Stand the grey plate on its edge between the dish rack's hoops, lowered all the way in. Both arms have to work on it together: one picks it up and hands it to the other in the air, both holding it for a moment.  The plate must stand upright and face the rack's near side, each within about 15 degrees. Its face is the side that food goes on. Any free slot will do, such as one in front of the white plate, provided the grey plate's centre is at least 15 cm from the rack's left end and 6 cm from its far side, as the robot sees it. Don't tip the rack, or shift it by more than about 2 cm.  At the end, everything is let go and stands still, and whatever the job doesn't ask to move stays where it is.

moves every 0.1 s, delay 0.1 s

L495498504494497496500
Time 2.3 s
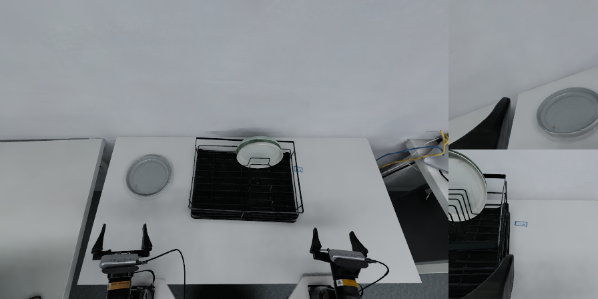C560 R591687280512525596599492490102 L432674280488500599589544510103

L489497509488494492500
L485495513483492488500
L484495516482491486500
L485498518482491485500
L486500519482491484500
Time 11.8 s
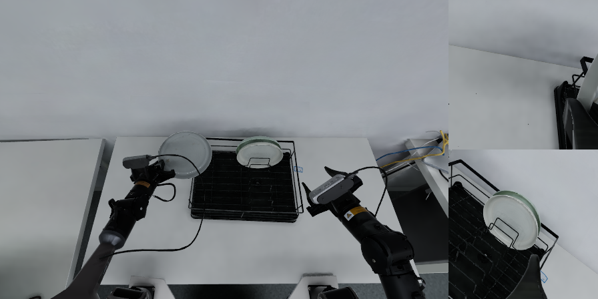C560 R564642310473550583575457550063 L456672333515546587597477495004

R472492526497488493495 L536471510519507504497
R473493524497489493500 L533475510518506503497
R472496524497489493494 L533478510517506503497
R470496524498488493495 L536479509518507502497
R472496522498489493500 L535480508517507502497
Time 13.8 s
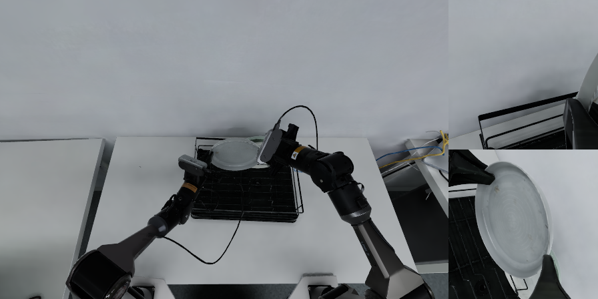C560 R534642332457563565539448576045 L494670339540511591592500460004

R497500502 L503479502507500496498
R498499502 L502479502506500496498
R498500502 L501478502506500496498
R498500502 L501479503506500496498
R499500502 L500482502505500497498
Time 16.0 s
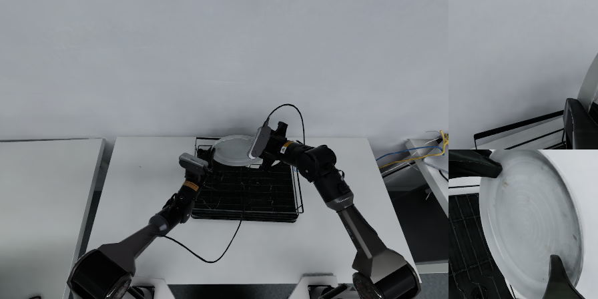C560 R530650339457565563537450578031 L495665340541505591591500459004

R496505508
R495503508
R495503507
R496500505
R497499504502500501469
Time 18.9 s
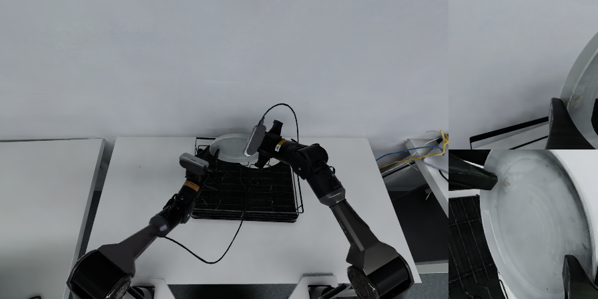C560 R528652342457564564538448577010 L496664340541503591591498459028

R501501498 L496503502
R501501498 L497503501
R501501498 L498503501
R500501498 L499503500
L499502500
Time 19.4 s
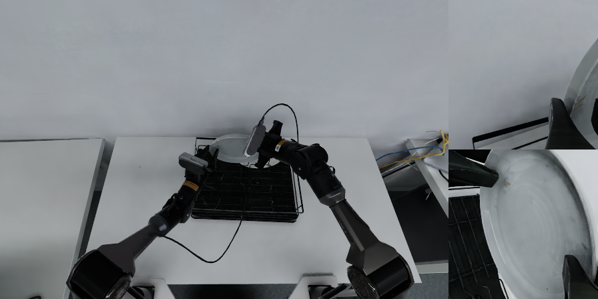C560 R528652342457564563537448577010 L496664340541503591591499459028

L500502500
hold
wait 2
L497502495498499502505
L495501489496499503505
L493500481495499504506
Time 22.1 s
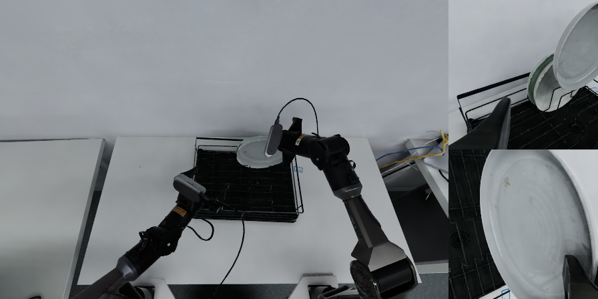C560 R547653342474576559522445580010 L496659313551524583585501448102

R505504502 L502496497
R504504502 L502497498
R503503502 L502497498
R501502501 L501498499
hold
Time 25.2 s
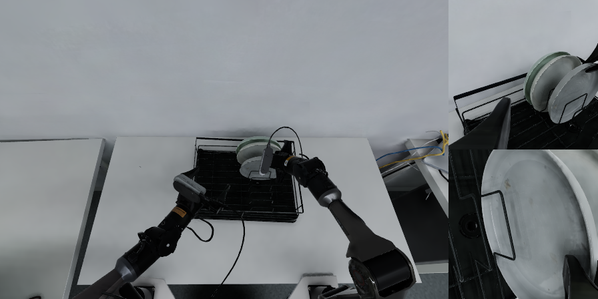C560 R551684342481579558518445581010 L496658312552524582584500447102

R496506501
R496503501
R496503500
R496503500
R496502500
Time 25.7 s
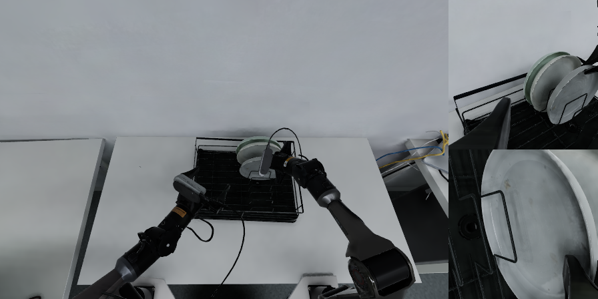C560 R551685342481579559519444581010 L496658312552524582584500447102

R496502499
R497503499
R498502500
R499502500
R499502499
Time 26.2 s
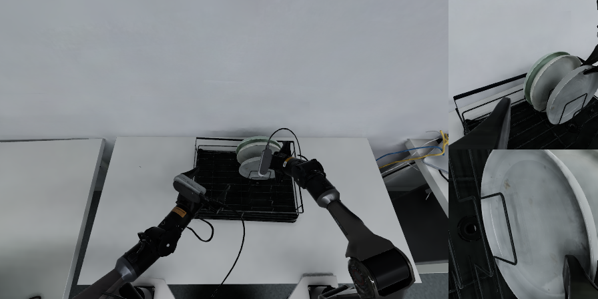C560 R550685342480578559518444581010 L496658312552524582584500447102

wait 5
R500501500499500501516
R500501500499500501516
R500501500499500500512
R501498500
R502496500
R502496500
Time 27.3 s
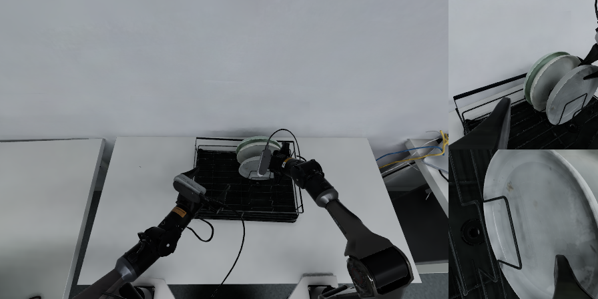C560 R549687342480579558520445581025 L496658312552524582584500447102

R502497500
R503488494501499499505
R505480487502499500505
R507465479504499501517
R509456472506499502515
R509448469507500503523
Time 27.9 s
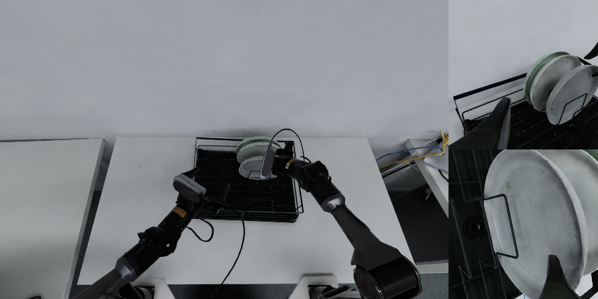C560 R551675336478575562519441578047 L496658312552524582584500447102

R509443470508500503516
R506462480505500502508
R504481489
R502494496
R501498498
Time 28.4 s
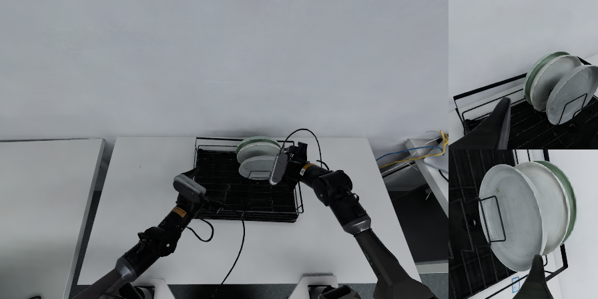C560 R553664330477571566520437575059 L496658312552524582584500447102

R500497498
R500497498
R500497498
R500498499
hold
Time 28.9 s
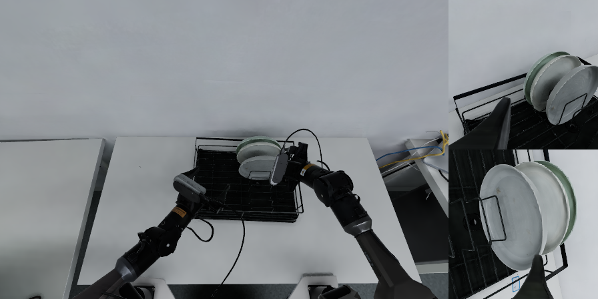C560 R553663330477571566520437575059 L496658312552524582584500447102

hold
hold
hold
hold
hold
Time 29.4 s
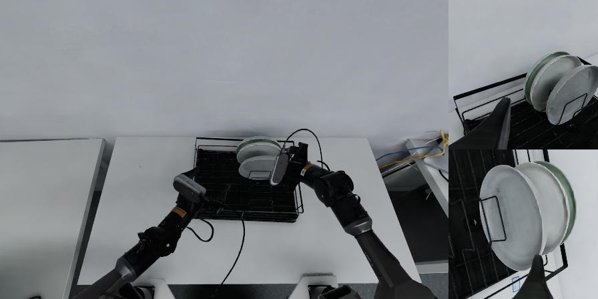C560 R553663330477571566520437575059 L496658312552524582584500447102

hold
hold
hold
hold
hold
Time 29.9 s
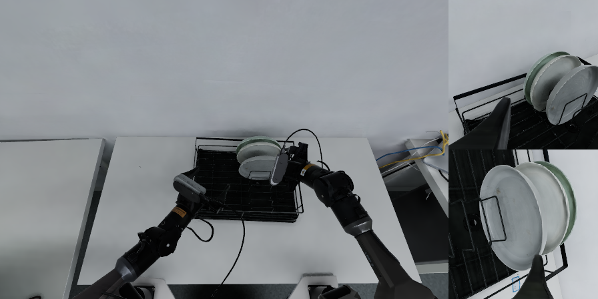C560 R553663330477571566520437575059 L496658312552524582584500447102

hold
hold
hold
hold
hold
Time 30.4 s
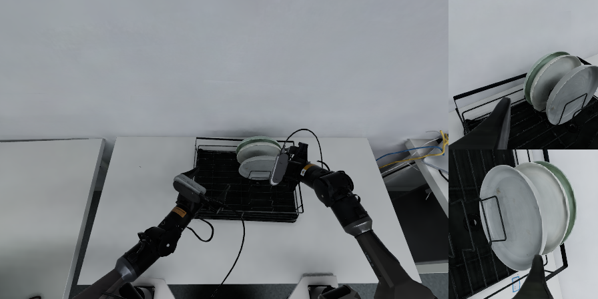C560 R553663330477571566520437575059 L496658312552524582584500447102

done
